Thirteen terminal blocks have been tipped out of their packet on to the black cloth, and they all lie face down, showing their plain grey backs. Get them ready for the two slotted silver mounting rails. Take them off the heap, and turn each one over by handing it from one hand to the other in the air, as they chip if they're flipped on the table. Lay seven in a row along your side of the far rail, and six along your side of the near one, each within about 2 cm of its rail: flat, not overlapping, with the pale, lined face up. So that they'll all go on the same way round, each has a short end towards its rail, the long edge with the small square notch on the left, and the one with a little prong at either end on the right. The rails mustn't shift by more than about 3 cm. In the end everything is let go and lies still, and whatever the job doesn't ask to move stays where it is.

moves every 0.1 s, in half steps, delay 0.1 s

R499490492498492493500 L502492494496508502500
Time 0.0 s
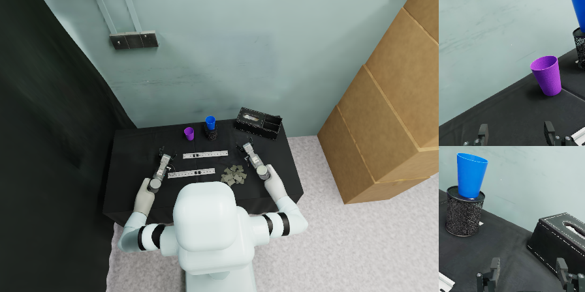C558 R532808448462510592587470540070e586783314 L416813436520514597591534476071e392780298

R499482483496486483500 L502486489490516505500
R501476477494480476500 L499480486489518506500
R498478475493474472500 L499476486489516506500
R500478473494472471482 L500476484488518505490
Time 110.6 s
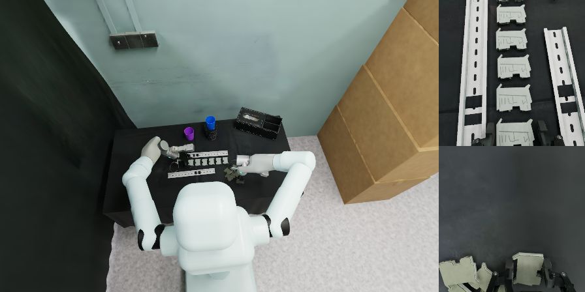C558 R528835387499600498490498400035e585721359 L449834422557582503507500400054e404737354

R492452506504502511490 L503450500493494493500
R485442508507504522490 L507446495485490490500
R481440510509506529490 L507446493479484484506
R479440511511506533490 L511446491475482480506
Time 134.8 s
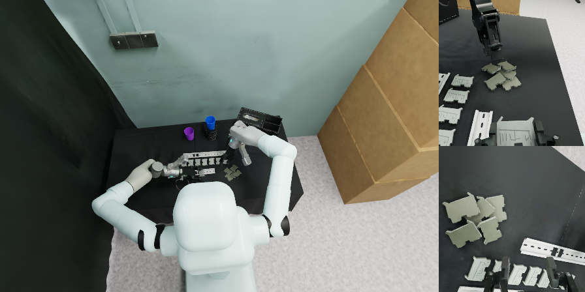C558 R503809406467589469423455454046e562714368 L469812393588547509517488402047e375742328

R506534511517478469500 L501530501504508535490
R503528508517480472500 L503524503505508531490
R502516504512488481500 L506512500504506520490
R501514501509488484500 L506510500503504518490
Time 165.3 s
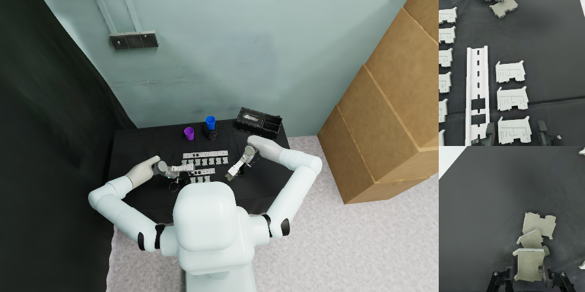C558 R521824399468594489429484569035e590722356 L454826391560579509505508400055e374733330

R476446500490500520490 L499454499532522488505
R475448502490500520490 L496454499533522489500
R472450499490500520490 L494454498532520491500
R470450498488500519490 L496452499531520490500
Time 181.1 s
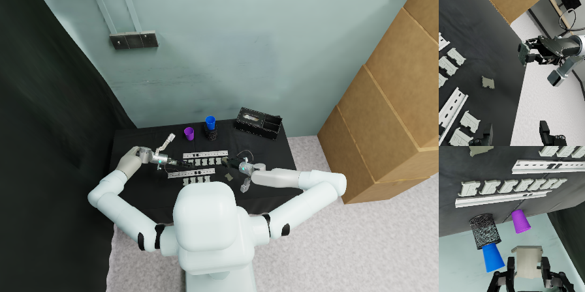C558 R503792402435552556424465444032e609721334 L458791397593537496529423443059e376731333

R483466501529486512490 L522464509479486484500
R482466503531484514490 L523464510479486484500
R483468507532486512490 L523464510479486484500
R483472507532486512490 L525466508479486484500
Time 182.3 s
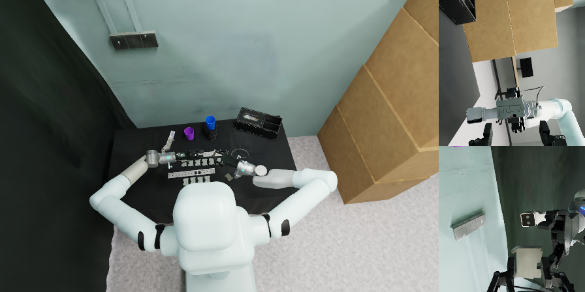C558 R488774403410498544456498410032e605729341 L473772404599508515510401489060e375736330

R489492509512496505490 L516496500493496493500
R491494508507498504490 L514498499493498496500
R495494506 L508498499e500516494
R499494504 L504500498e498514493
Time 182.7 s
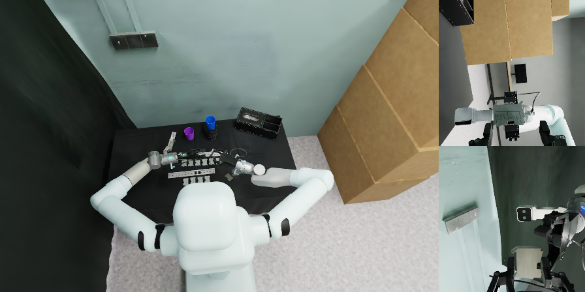C558 R486773404409493541458501409032e603731343 L476772404598505518507400494060e375737330

R500494506
R502494507
R503494505
R502494504
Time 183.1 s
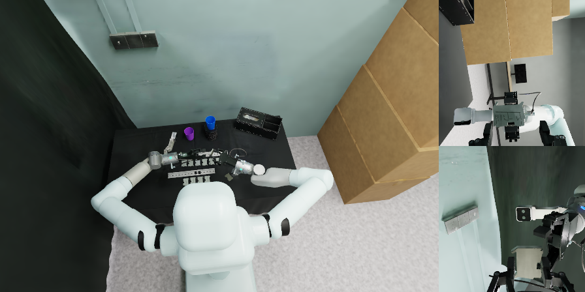C558 R486773404409493541459501409032e602731344 L476772404598505518506400495060e376739330

R502498504
hold
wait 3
L509504502
L519508506502502504500
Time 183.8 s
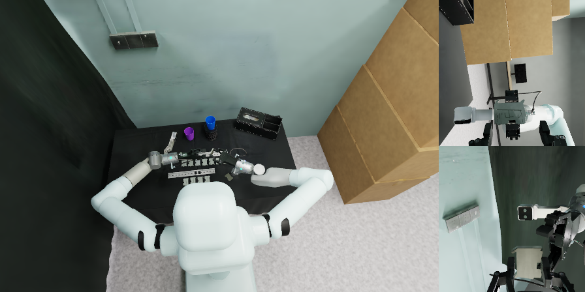C558 R486772405409492542458502409032e602732343 L477772404598505517506400495060e376739330

L525510511
L523506513
L520506510500500503500
L513504506e507520501
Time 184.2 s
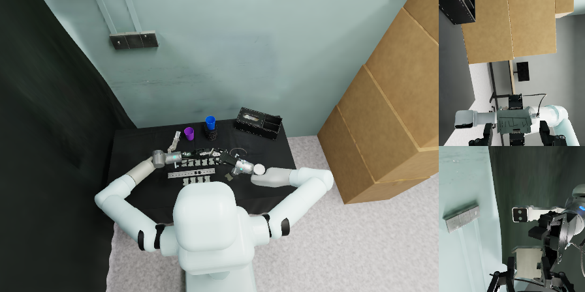C558 R486772405410492542458502409032e602732343 L481774405598507516508401494060e378740333

L510500506e507522498
L512500505
L514502505
L512500505
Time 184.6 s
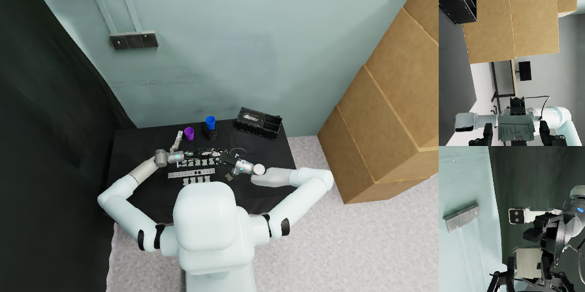C558 R486772405409492542458502409032e602732343 L484774406598508516509401494060e379743333

L512500505
L506502505e505518497
L504502504e505520494
L499500504501498499478
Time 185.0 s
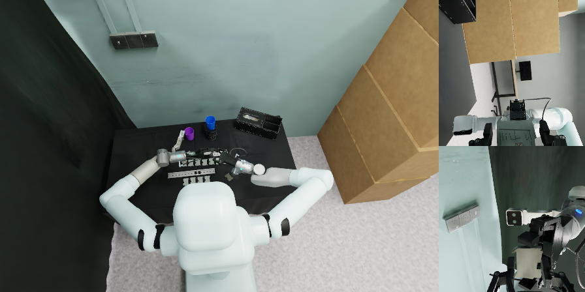C558 R486772405409492542458502409032e602732343 L486774406598508516510401494060e381744334

L499500501500500500478
L497500503500500500484
L497500503500500500491
L497500503500498500491
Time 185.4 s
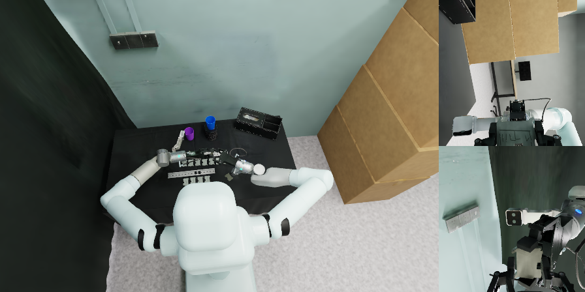C558 R486772405409493542458502409032e602732343 L486774407598508516509401494047e381746333

L499500501500498500491
hold
hold
hold
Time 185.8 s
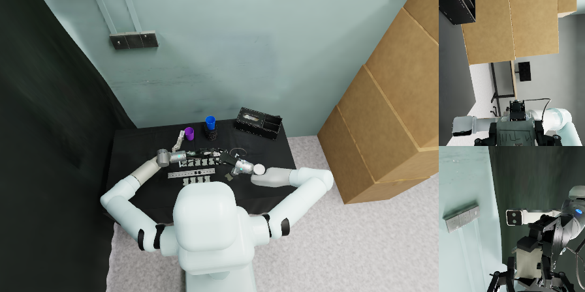C558 R486772405410492542458502409032e602732343 L486774407598508516509401494047e381746333

hold
R501500499500500500515
R501500499500500500515
R499500499500500500512
hold
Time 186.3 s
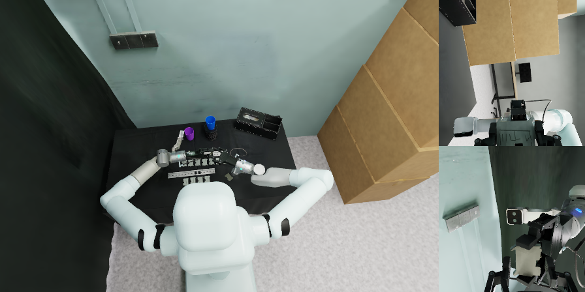C558 R486772405410492542458502409044e603732343 L486774407598508517509401493047e381746333

hold
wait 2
R514508493494502492500 L486504501509506505490
R526514488486504482500 L470506503516512512490
R536520489482508478500 L449514506522514517490
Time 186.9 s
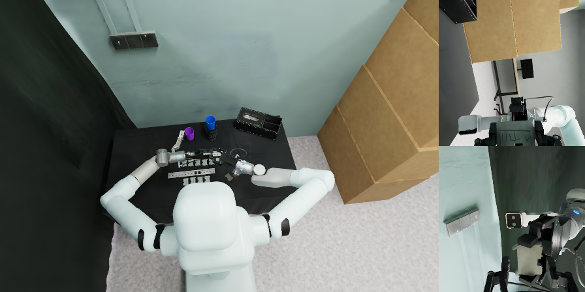C558 R487774403410498543457501410046e604730342 L484775406599510514512401490047e381746333

R535522491480508474500 L438520501527516518490
R531524492480508477500 L432530496524514516490
R522518496485506481500 L434534493519510514490
R520522496486506482500 L437538490518510513490
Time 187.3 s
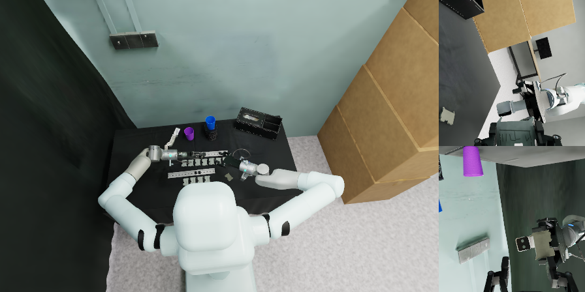C558 R493779401413518546453496412046e609726335 L474779405598519506520406473047e380743334

R518522497486506482500 L438538485518510513490
R517524496486506482500 L439540484518510513490
R515522498486506482500 L439540484518510513490
R515526498485508481500 L442542484519512514490
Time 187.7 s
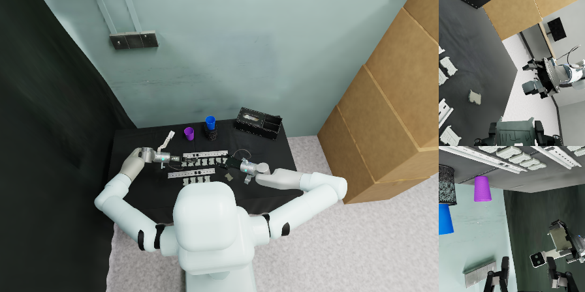C558 R497786400419536546448493415046e610724332 L461789401596529500526413457047e378741331

R515528498483508480500 L441542482521512516490
R511522496485504484500 L449536485518510513490
R511524496485506481500 L451538483519512514490
R515534498483508477500 L448542481522516517490
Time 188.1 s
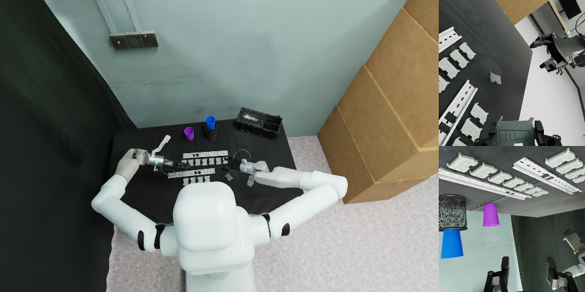C558 R500792399426551545444491418046e610722332 L451796398593537497530422445047e376740330

R505520497489504485500 L462528488515510510490
R506522500488504484500 L465526488516510512490
R514536499480508477500 L459536483524516518490
R513540501478508473500e474498538 L456538480528518520490
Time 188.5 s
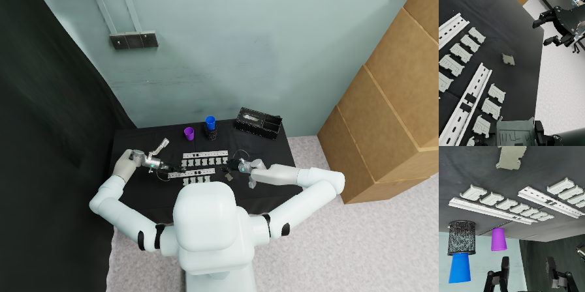C558 R503800398438568540438489423046e607721337 L442805395587549494531436430047e374738328

R513540501478506473500e469498542 L462534483527518518490
R510542498477508474500 L466532484525518520490
R511542499477508472500 L469530486527518518490
R507536501477506472500 L475526489527518518490
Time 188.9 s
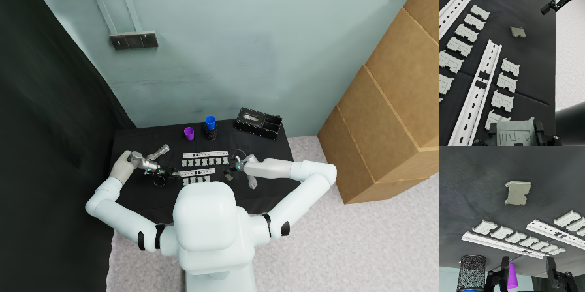C558 R507809397456584530431490428046e601719346 L435812392579561494529455416047e372736325

R506532502478508473500 L477526487527518521490
R504528504481508473500 L482522490528520520490
R503524503481506476500 L487520491525518517490
R499516504488504484500 L493512493515512510490
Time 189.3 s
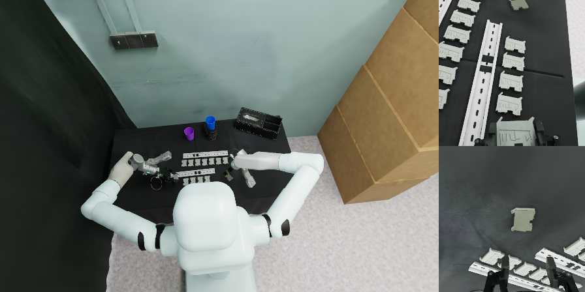C558 R509816396475595518425493434046e590717355 L430818390569573498522477405047e370734322

R500514506489504485500 L494508495513510509490
R503516500486506482500 L493510496516510512490
R501516501486506482500 L494512495516512512490
R501510501491502489500 L498506496510508506490
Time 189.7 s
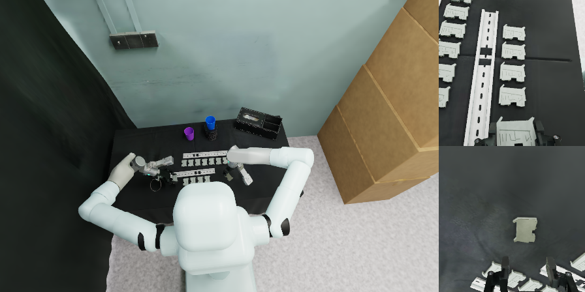C558 R509818396487599509422496437046e581716361 L428821389562578501516489402047e369733320

R501510501492502491500 L500506497510508506490
R503514500489506488500 L499510499513510509490
R501514501489504488500 L500510497512508508490
R501510501494502492500 L500506497506504505490
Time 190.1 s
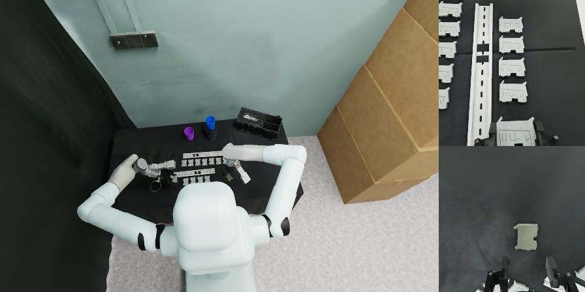C558 R509820396495600502421498439046e574716364 L428823389558581505511498401047e368733319

R501504501
hold
hold
hold
